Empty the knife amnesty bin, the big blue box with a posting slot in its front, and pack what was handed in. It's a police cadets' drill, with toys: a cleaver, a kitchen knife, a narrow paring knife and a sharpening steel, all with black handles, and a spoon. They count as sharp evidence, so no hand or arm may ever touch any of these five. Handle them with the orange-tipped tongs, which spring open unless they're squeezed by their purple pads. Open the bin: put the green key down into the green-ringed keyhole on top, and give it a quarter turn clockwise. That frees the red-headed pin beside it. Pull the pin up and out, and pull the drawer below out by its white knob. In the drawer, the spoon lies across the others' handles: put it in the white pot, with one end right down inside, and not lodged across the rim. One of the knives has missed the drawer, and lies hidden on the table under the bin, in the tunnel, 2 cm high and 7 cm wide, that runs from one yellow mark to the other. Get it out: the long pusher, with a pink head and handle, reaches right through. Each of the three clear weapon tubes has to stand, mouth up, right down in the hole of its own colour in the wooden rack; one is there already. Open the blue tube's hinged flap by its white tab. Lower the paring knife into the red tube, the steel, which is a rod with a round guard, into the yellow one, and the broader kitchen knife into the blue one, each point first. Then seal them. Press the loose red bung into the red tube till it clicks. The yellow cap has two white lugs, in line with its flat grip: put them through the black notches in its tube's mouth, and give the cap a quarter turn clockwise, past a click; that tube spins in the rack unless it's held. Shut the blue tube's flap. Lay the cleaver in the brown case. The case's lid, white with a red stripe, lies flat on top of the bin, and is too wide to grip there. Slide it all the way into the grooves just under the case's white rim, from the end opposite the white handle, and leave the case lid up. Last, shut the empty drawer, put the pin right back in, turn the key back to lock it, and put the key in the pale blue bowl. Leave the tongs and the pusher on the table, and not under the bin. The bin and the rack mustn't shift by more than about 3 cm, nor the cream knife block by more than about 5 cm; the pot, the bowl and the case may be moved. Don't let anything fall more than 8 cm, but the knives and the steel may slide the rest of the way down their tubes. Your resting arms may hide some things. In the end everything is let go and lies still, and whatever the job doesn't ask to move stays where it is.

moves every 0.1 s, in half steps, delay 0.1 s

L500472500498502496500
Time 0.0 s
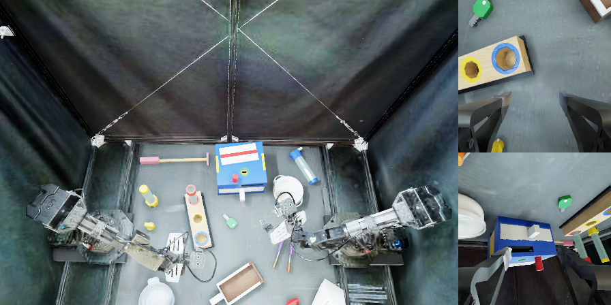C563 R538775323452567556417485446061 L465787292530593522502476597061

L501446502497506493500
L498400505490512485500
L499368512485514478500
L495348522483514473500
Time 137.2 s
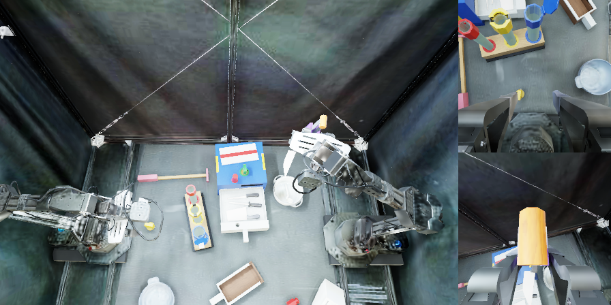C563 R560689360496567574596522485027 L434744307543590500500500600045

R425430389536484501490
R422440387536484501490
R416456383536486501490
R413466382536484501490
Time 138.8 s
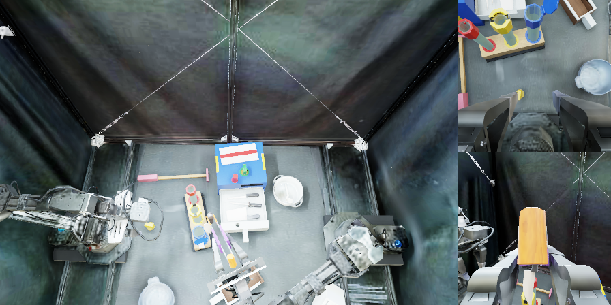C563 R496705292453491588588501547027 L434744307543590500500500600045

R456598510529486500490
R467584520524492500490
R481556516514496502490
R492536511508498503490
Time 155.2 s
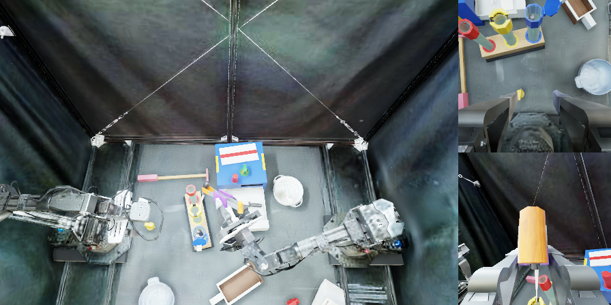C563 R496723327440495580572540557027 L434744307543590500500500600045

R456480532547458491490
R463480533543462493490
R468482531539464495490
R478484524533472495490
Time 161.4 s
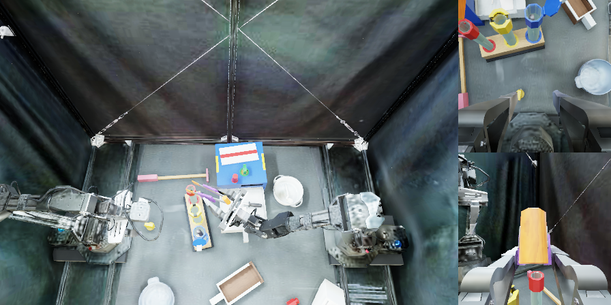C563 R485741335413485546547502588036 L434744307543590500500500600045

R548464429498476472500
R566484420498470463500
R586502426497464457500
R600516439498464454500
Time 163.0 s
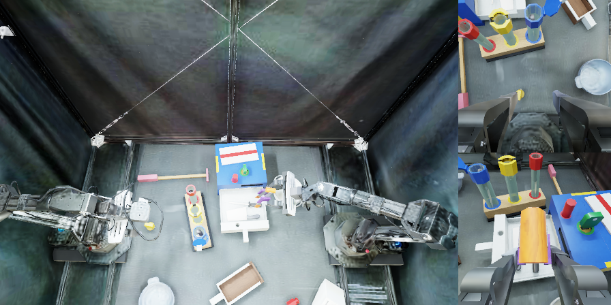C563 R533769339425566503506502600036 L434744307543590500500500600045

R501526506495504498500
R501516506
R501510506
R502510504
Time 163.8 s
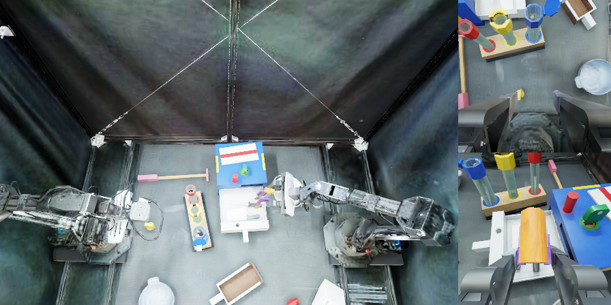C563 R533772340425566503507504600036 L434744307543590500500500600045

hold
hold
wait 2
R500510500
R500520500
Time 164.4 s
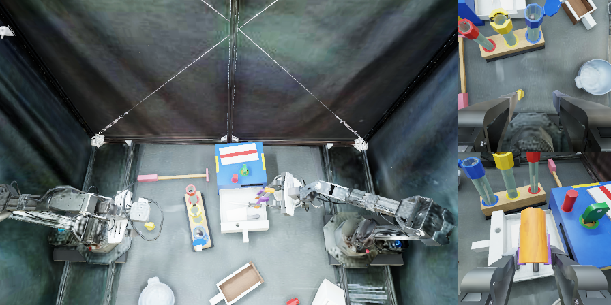C563 R533773340425566502507505600036 L434744307543590500500500600045

R500518500
R499516503
R499516503
R501518502500500500500
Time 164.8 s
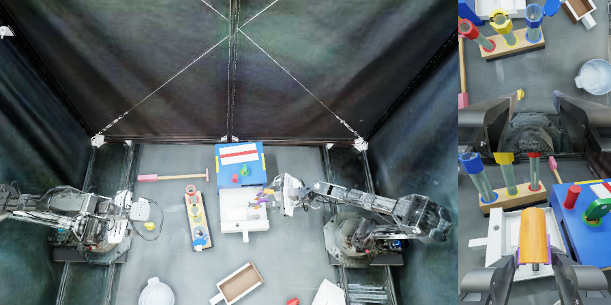C563 R533776340425566502507504600036 L434744307543590500500500600045

R501512502
R501514502
R501516502
R501512502
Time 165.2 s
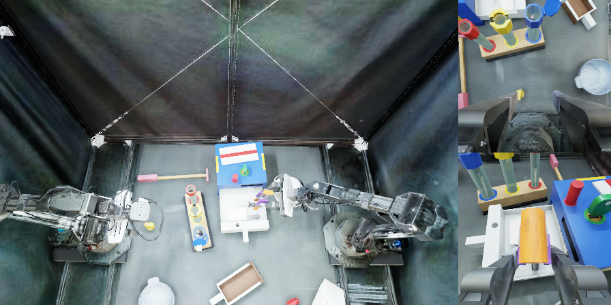C563 R533779340425566502506504600036 L434744307543590500500500600045

R501506502
hold
hold
hold
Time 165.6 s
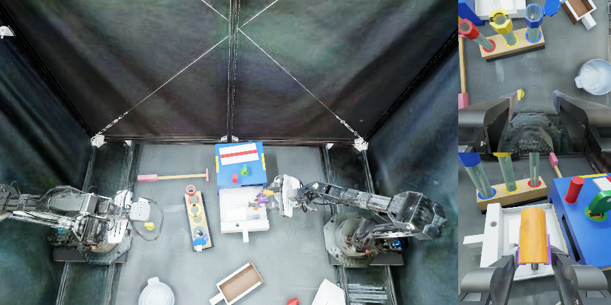C563 R533780340425566502507504600036 L434744307543590500500500600045

R500500500500502500464
R500500500500500500464
R499500498500500500474
R499500498500500500474
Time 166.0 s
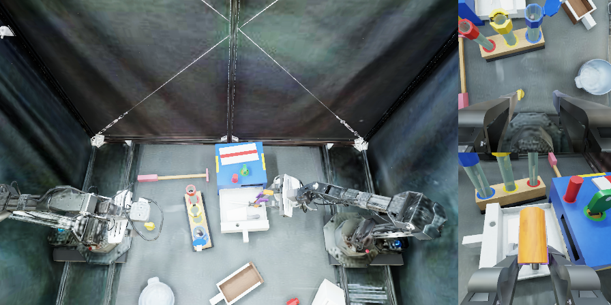C563 R533780341425566503507504600027 L434744307543590500500500600045

R499500498500500500474
R500482500
R499466498
R496438500
R487414502504496505490
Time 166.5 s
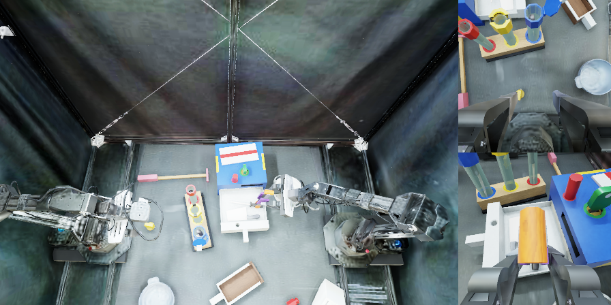C563 R534778340427568502509506599027 L434744307543590500500500600045

R472404502500504513490
R461404501493514519490
R441402497481526529490
R428400492473532537490
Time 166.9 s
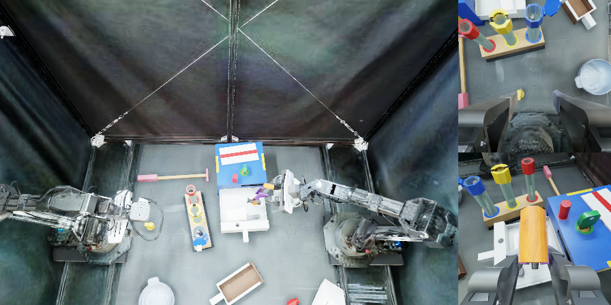C563 R530765340423563504515513598027 L434744307543590500500500600045

R428400492465536539490
R430402493461538539490
R437406494458536538490
R440410495457536536490
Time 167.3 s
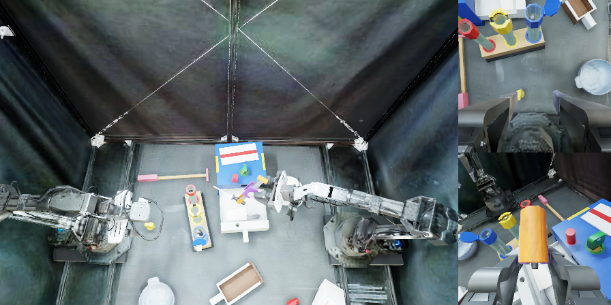C563 R519751339413548511532538587027 L434744307543590500500500600045

R445420497455536535490
R450422497454534533490
R454428497451534532490
R457432498448532531490
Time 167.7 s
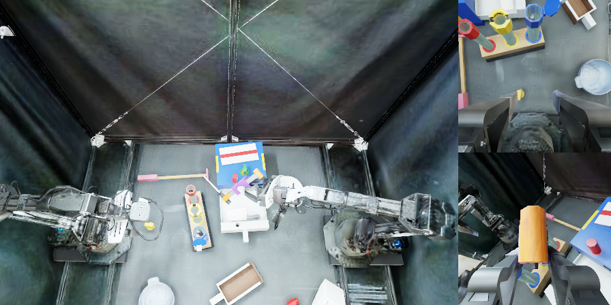C563 R511740339408535520539566564027 L434744307543590500500500600045

R461436497448532529490
R463440497448532529490
R466446494445532528490
R469450495444530527490
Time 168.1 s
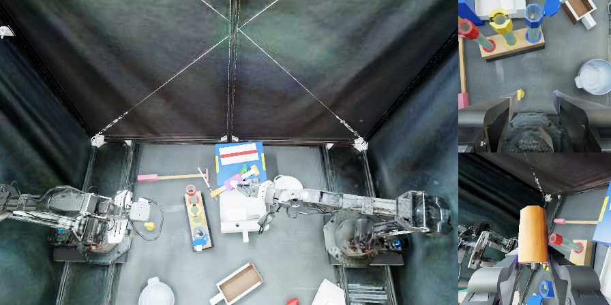C563 R505733339409528529537588531027 L434744307543590500500500600045

R472454493444530527490
R472460493444532527490
R474462488444530527490
R476466487443530525490
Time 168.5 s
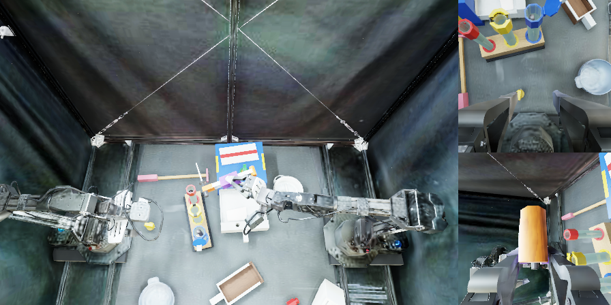C563 R501729339412527539526596492027 L434744307543590500500500600045

R478470486442530523490
R479472483442530523490
R479474479442530523490
R480480476444530522490
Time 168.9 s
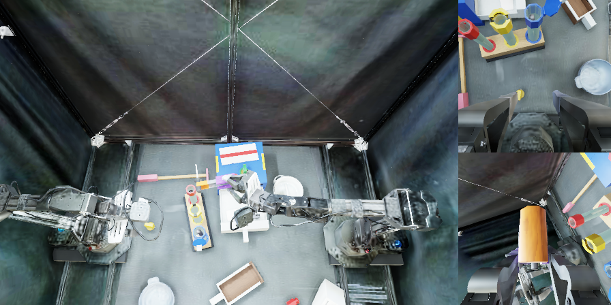C563 R498728338417531545512591460027 L434744307543590500500500600045

R481482474443530520490
R482484471442532519490
R482486467442532519490
R482488462442532519490
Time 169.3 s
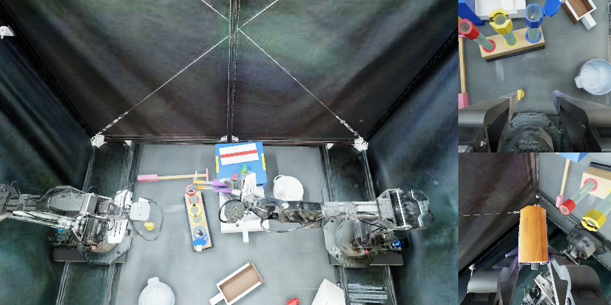C563 R495729334424542550490568428027 L434744307543590500500500600045

R482488458443532516490
R484490452443532516490
R484488448445532515490
R483488446444532513490
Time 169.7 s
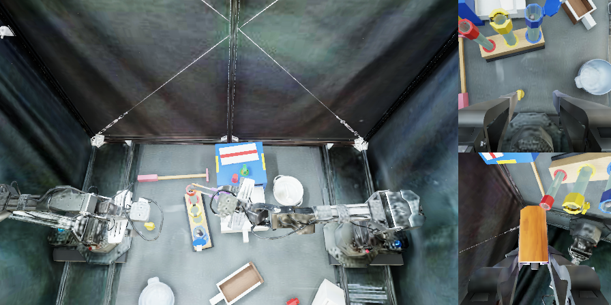C563 R493732327432554549468539413027 L434744307543590500500500600045

R485488445450528511490
R487484449454526511490
R489486454464520508490
R488486461470516507490
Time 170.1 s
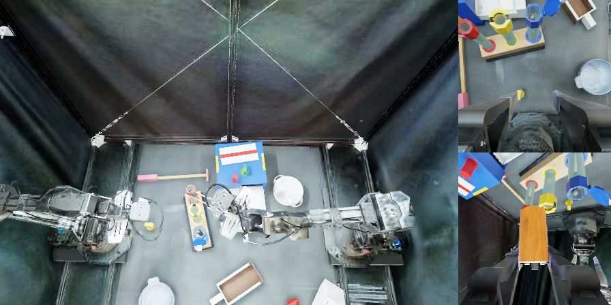C563 R491734319439567543451511414027 L434744307543590500500500600045

R492494473484510508490
R493500486493504508490
R493494490497500508490
R496490495
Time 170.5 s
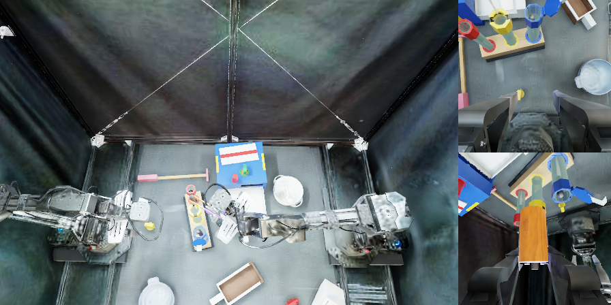C563 R490737315441570540445502416027 L434744307543590500500500600045

R498486496
R498486496
R498484496
R498482496
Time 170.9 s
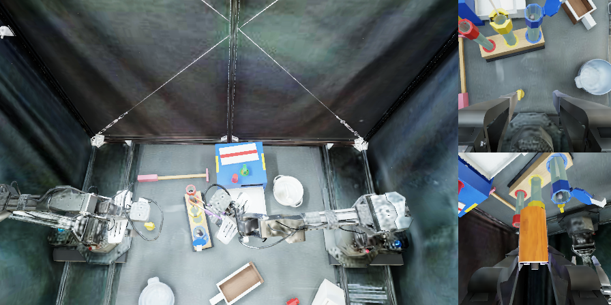C563 R490737315441570540445501416027 L434744307543590500500500600045

R498484496
R500486496
R502486499
R502488499
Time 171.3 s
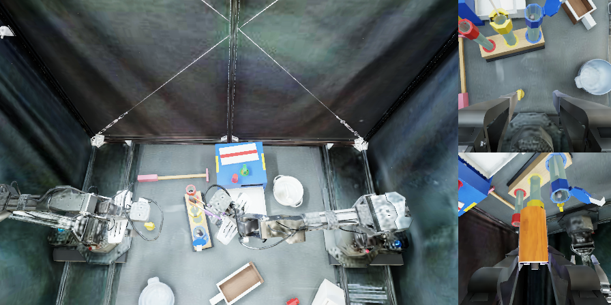C563 R490737315440569540446501416027 L434744307543590500500500600045

R502488499
R500490500
R500494500
R500496500
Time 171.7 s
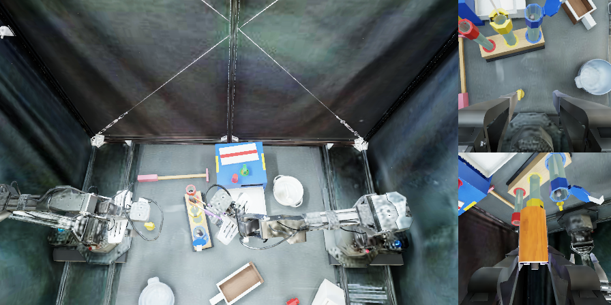C563 R490736315440569540446501416027 L434744307543590500500500600045

R500496500
hold
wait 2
R499518503503500501490
R497538504504502503490
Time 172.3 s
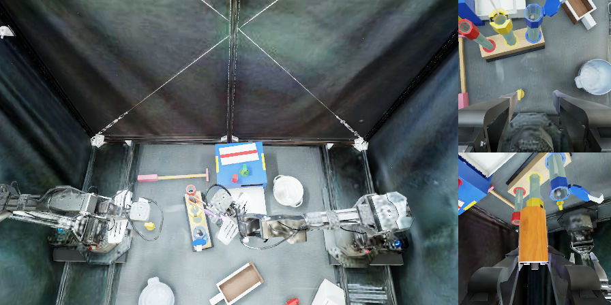C563 R490736315439568540445500416027 L434744307543590500500500600045

R501554502
R502560499
R503564501
R502566499
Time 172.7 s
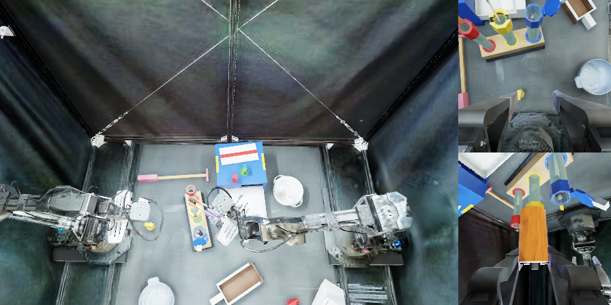C563 R489741315437566541445499417027 L434744307543590500500500600045

R503552501
R503552501501498493490
R503556501501500493490
R504558503501500493490
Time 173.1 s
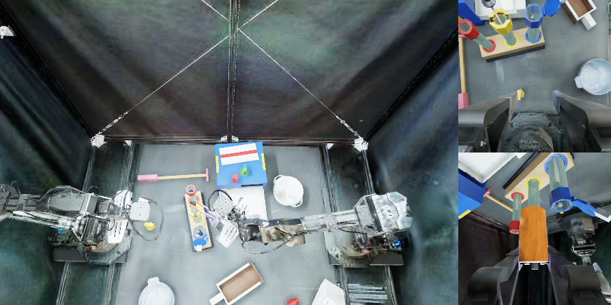C563 R489746315436566541445499416027 L434744307543590500500500600045

R502552504501500493490
R501546502501500493490
R502546504501500493490
R504548503501500493490
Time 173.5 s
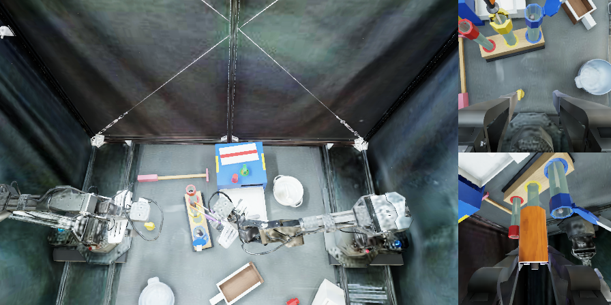C563 R489750315436565540445498416027 L434744307543590500500500600045

R504548505501500493490
R504550505503502492490
R504542505503502492490
R504536505503500492490
